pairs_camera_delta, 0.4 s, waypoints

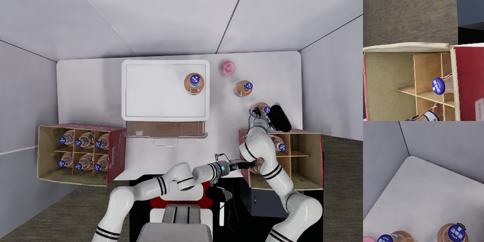R 313 -24 1100, 33 -31 89, 54 84 9, 45. L 264 162 1138, 79 -8 61, -61 2 79, 19. Camera 1400, -3 2 -100

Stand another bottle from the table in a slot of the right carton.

R: position x=+0 y=+5 z=+22 rotation rx=-4.3 ry=+2.7 rz=-1.2 grip=+1 | L: position x=-1 y=+0 z=+2 rotation rx=-0.1 ry=-0.4 rz=+0.0 grip=-19
